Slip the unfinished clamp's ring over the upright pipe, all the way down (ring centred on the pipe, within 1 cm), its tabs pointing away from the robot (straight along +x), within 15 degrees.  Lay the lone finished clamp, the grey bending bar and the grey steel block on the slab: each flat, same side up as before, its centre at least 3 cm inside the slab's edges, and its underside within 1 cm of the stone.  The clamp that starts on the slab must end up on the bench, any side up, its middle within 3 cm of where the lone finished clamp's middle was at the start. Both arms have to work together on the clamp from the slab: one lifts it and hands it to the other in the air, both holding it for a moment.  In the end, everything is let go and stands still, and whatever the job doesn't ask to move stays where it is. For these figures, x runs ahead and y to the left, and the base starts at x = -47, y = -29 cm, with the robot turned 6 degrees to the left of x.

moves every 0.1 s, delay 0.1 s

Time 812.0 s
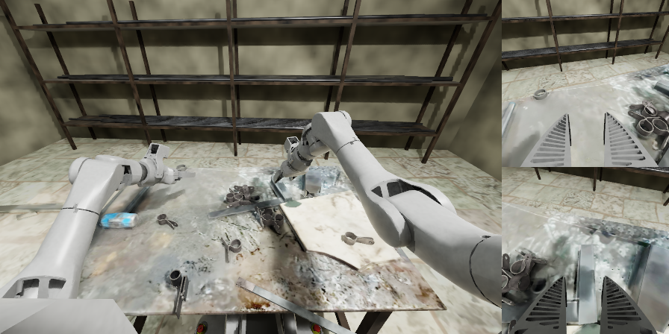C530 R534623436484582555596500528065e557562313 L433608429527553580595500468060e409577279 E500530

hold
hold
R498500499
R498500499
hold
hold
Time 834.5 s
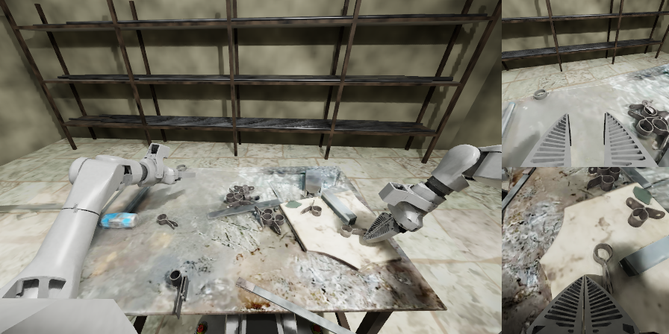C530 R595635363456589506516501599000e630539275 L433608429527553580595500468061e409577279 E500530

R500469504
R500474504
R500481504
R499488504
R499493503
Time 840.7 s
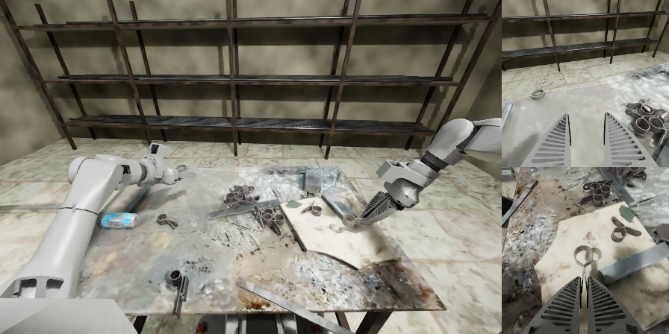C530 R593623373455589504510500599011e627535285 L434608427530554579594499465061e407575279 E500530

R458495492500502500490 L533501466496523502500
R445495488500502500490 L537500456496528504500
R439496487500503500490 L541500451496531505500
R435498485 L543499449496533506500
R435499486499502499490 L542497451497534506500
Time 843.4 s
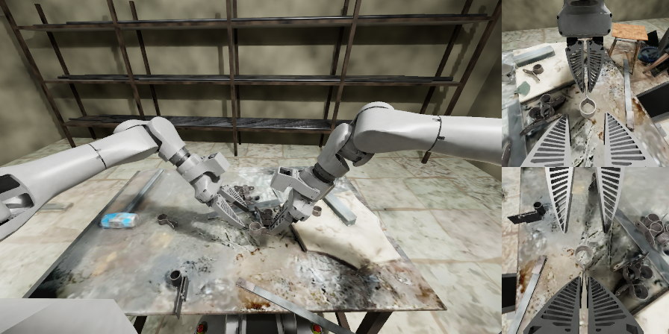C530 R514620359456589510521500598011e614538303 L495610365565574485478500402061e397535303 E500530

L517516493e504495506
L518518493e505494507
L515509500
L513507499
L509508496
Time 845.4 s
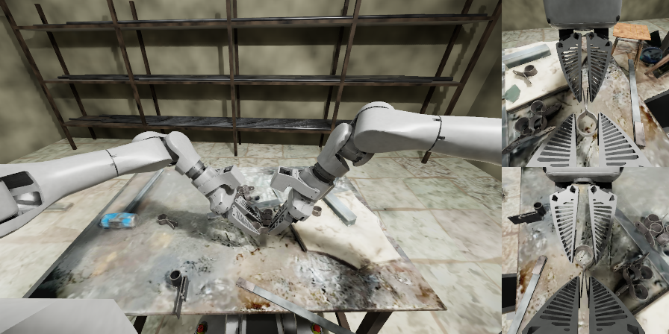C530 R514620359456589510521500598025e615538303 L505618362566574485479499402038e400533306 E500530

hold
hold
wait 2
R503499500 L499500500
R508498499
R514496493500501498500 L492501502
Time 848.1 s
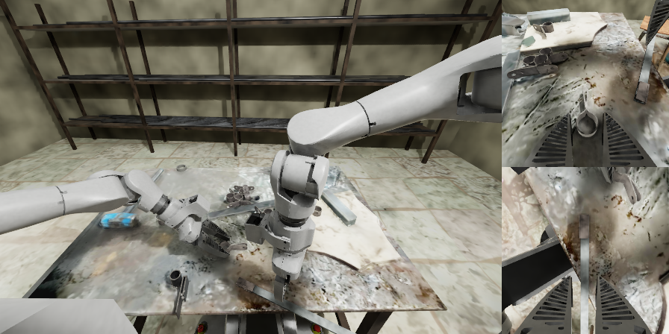C530 R519628319501600499543501590042e591515322 L480639361567575502505499400055e389533291 E500530

L498496500
L497492500
L494482500
Re498488500 L491473500
Re498485500 L489467501
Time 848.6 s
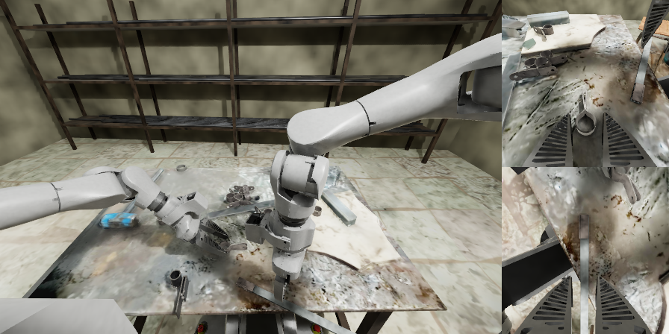C530 R519628319501600499543501590042e591514322 L478635361567575502504499400055e388531290 E500530

R499498502 L490465501
L493472502e494491489
L495479502e496496492
L498495495
Re499492499 L499500496
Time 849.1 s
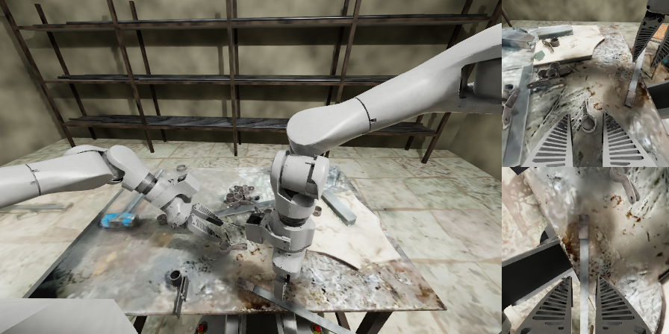C530 R519628320501600499543500590042e590511323 L475621362567574502504499400055e385526286 E500530

Re499493499
hold
hold
hold
R500505500500500500495
R500510500500500500495
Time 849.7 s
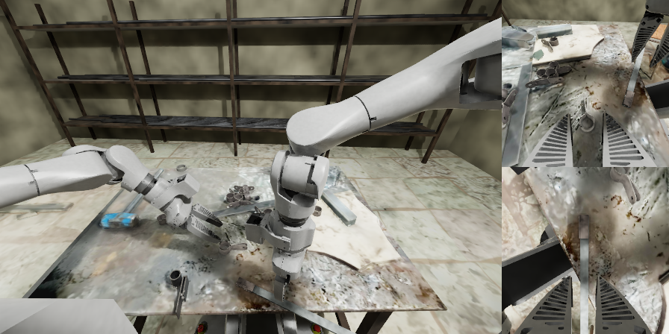C530 R519628320501600499543500590041e590510323 L475622361567575502505499400055e385526285 E500530

R499521498
R499529498
R499530496
R498527496
R499519496
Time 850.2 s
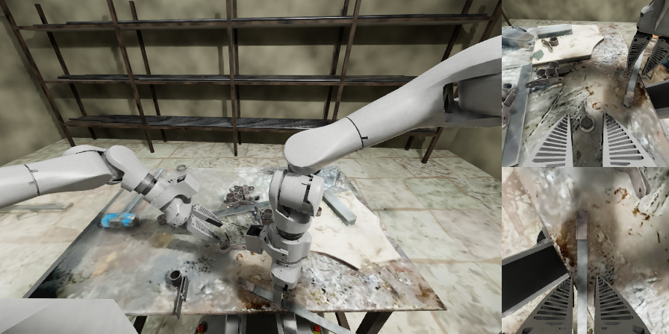C530 R519639321501600500543500590037e589516323 L475622361567575502505499400055e385526285 E500530

R500513496
R500507497
R500505498e499497500
R500503499500501500462e499496500
R500501500500501500462
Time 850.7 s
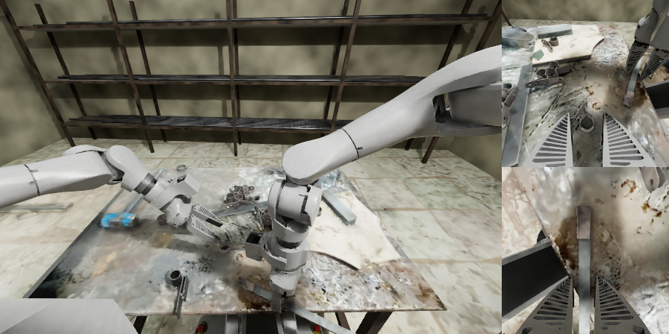C530 R518643320500600499543500590028e588520324 L475621361567575502505499400055e385526285 E500530

R501501500500501500481
R501501499500501500482
R501501499500501500482
R501501499500501500482
R501499499
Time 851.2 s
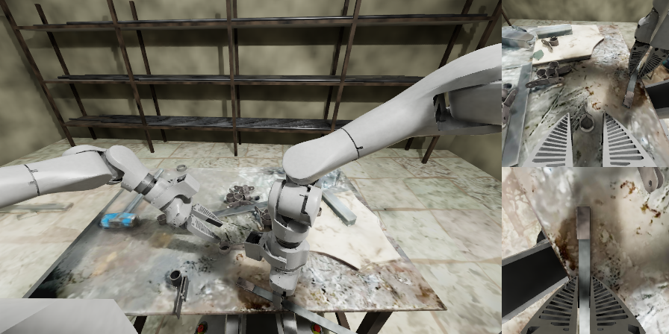C530 R518643320500600500543500590019e588519324 L475621361567575502505499400055e385526285 E500530

R501496499
R501487499
R501479499
R500473501
R500471501
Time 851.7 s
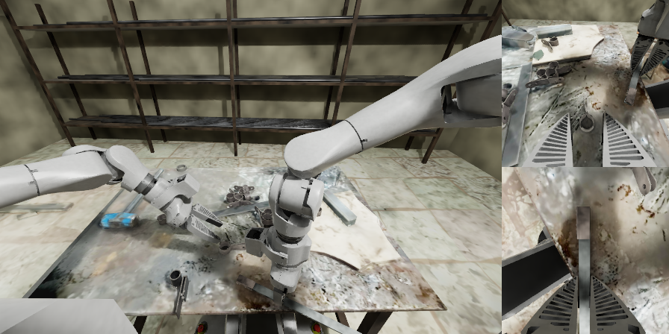C530 R518638319500600499544500590019e588515323 L475621361567575502505499400055e385526285 E500530

R500477502
R500484502
R500491500
R500495499
R500498499
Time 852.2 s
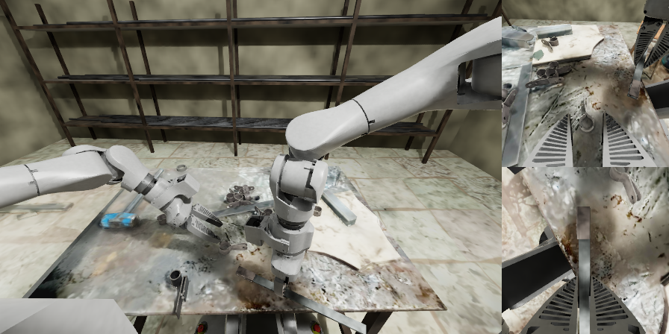C530 R519630320500600500544500590019e589510323 L475621361567575502505499400055e385526285 E500530

R500498499
R500498499
hold
hold
hold
R504498504 L498500501500504501490
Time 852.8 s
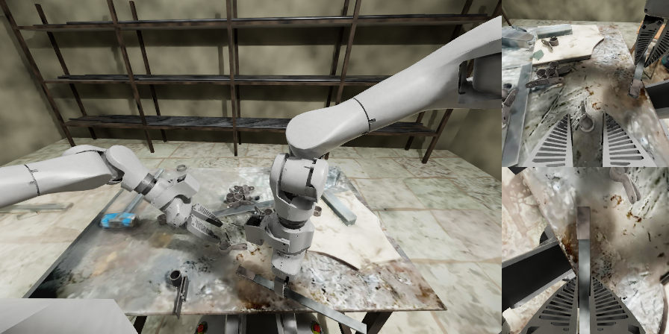C530 R519629320500600500544500590019e590509322 L475621361567575502505499400055e385526286 E500530

R509495510 L496500502500508502490
R521491525 L493498506502518506494
R530489536 L490496508502526508500
R540490546 L490493513504533509500
R546492550 L488493515506538511500
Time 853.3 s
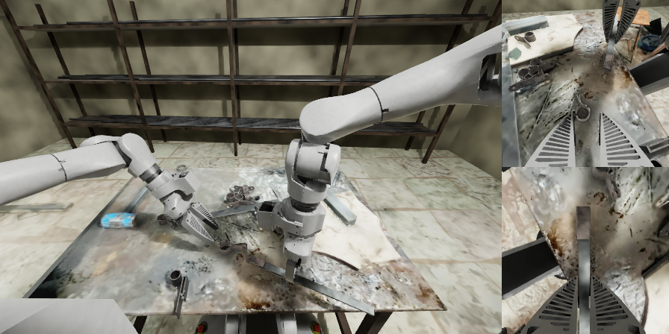C530 R527626330500600500543500590019e596509320 L470624359557580483477496403044e393527297 E500530

R550498551 L483480527512542511500e576429570
R551504548e519507488 L477474534515547512500e595433565
R552507545e515499490 L471474536518551513500e600448553
R548504549499500500490 L469473539521553513500e591465537
R542506549 L474475535521553510500e569477521
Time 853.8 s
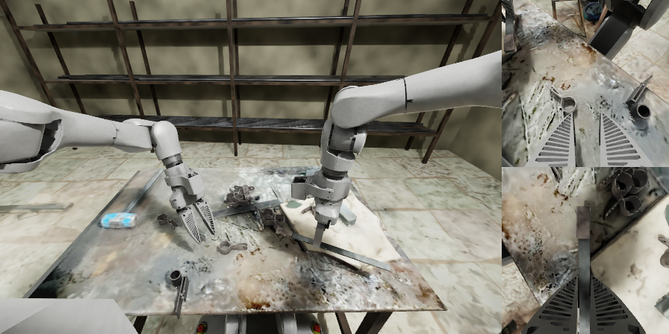C530 R552626355501600499543501590019e606512314 L462625362528589465426497433044e420510321 E500530

R539511544 L484482526518548506500e544484509
R530517536 L486491515514543503500
R524522530 L486493511513540501500
R516525517 L486495509510540499500
R512524510 L483497509507542498500
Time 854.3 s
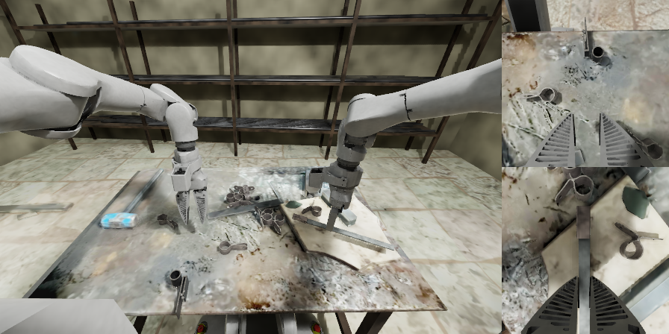C530 R567632374500600500543500590019e606514314 L453620372498599483400499503044e436501325 E500530

R506519503 L478503506503546499500
R504515500 L475500510501554500500e515471495
R503510499 L470498511498562502500e517471495
R503507500 L466497512496570503500e517471494
R503505500500500499520 L465496512494578504500e514470493
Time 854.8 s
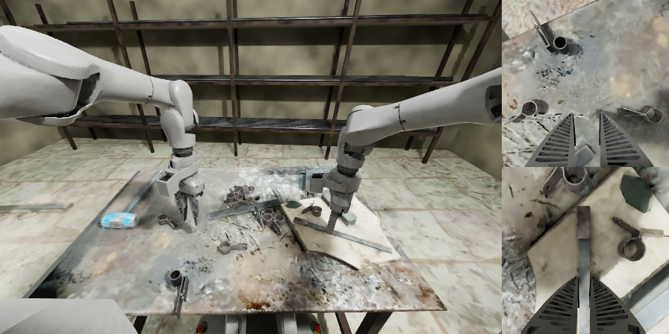C530 R569638376500600499543501590019e605517315 L447625376494600492409498542044e436495324 E500530

R503504499500500499520 L465494508492585506500e509470491
R503503499500500500518 L465495500489588509500e504470490
R502503498 L465496492487588511500e500472489
R501503498 L466499487488584512500e495474488
R501503498 L469501487490576511500e491477488
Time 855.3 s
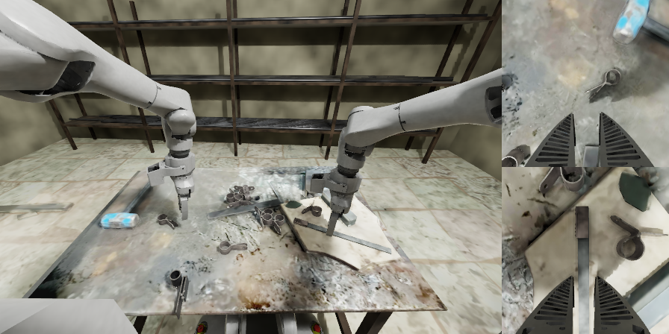C530 R570639376500600500543501590036e605518315 L435626387484599504470492595044e438488322 E500530

R501502499 L479502492493559507500e488482490
L489502499497541503500
L494500505500524501500
L496499504501514500500
L497498504501506500500
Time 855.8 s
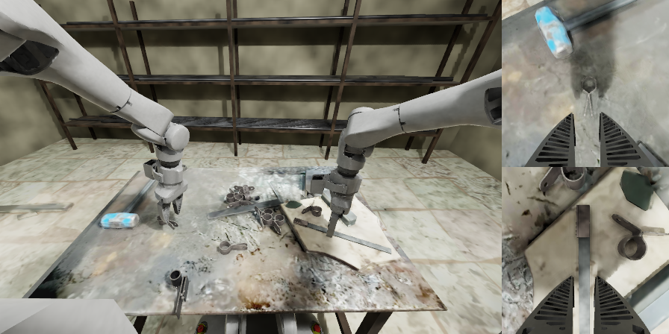C530 R570639376500600499543501590036e605518315 L426628385480597512547499588044e434483319 E500530

L498498502
L499498502
L499498502
L498498502e495500499
L499498502e495500499
L498500499
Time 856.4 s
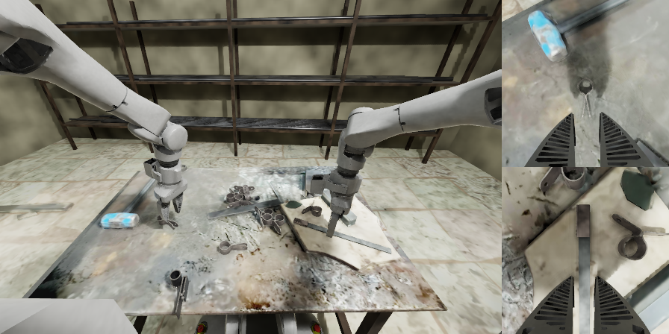C530 R570639376500600499543501590036e605518315 L426628386480597513551499586044e432482318 E500530

hold
hold
hold
hold
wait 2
R500496500 L497504502500501500486
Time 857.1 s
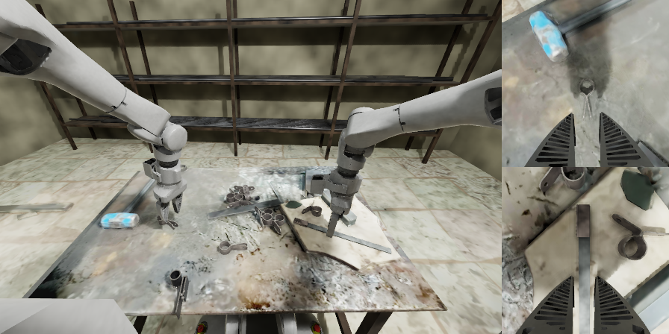C530 R570639376500600499543501590036e605518314 L426628386480597513550499586044e432483318 E500530

R500491500 L494507503500501500486
R500479500 L490514506500501500493
R501469499 L487520508500502500500
R500457494501500499523 L488523506e493521506
R500449489501500499523 L491523505e493521505
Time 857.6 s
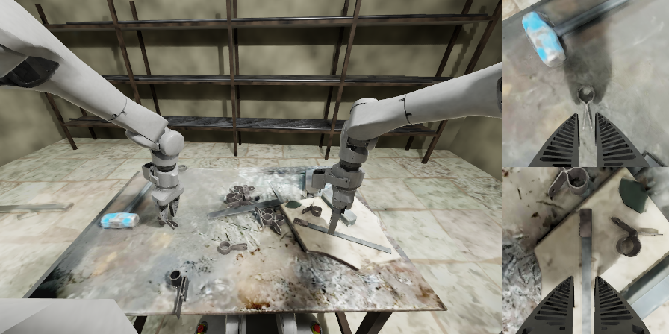C530 R570631374500600499543501590041e607513313 L422633389480597514552499585028e431487320 E500530

R498449483501500500513 L494518501
R499451481 L497513499
R499463485 L500506501
R499474490 L501503501
R499487494 L502501502501501500471
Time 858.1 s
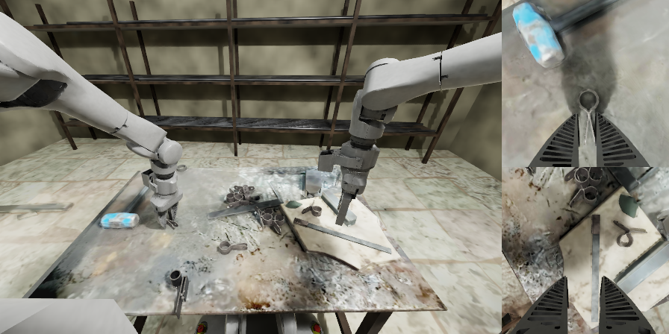C530 R569612367500600500542500591058e611502308 L419640389480597513552500585028e430494322 E500530

R500494498 L501500502501501500471
R500497499 L501499501500501500489
R500498499 L501499501500500500491
R499498500 L500499501500500500491
R499498500 L500500500500500500491
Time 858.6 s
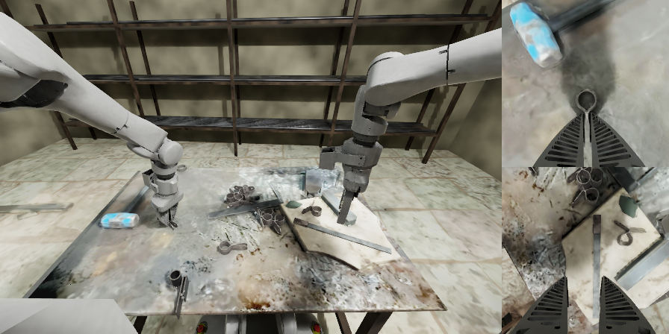C530 R569610366500600500543500590058e612501307 L420640390480597514553499585009e430493322 E500530

R499498499 L500497500
L500495500
L500485500
Re497490500 L501478499
Re496488500 L501472501
R499496505 L501471501
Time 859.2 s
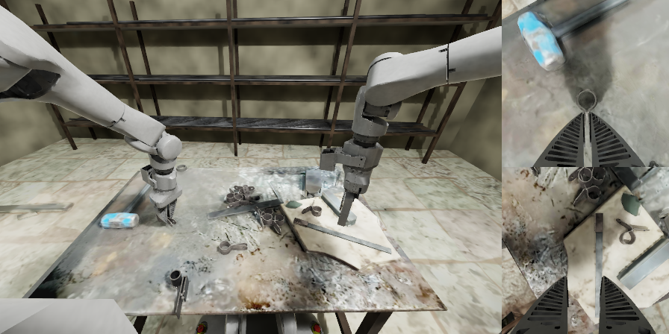C530 R569610365500600499543501590058e612499307 L419635389479597513553500585009e429490320 E500530

L501477501
L501483501
L501491500
L501496500
hold
